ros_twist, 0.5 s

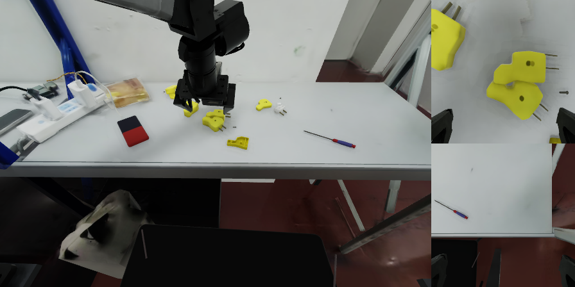R 268 -444 306, 46 -1 -89, 0 -100 1, 90. L 378 42 65, 33 -2 -94, -9 -100 -1, 85. Camera -6 4 338, 69 3 -72, 3 -100 -2

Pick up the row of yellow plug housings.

right_twist: {linear: {x: 0.000, y: 0.000, z: 0.000}, angular: {x: 0.00, y: 0.00, z: 0.00}}
right_gripper: {position: 0.090}
left_twist: {linear: {x: 0.010, y: -0.011, z: -0.050}, angular: {x: 0.00, y: 0.00, z: 0.01}}
left_gripper: {position: 0.078}
